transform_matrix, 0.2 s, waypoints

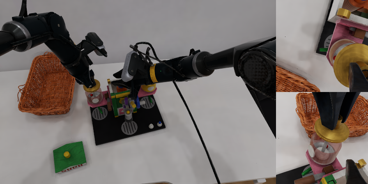R 432 17 209, 32 82 -46, 94 -23 24, 20. L 433 103 210, 11 -24 -97, -90 -43 1, 18. Camera 8 -5 695, 60 -7 -80, -11 -99 0
right matrix: -0.093 0.941 0.324 0.432 0.516 -0.233 0.825 0.017 0.852 0.244 -0.464 0.209; gripper: 0.020
left matrix: 0.413 -0.905 0.105 0.433 -0.873 -0.426 -0.237 0.103 0.259 0.006 -0.966 0.210; gripper: 0.018

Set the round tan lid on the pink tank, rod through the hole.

right matrix: -0.095 0.940 0.327 0.432 0.523 -0.233 0.820 0.017 0.847 0.249 -0.470 0.209
left matrix: 0.425 -0.897 0.119 0.434 -0.862 -0.442 -0.249 0.104 0.276 0.004 -0.961 0.208; gripper: 0.000
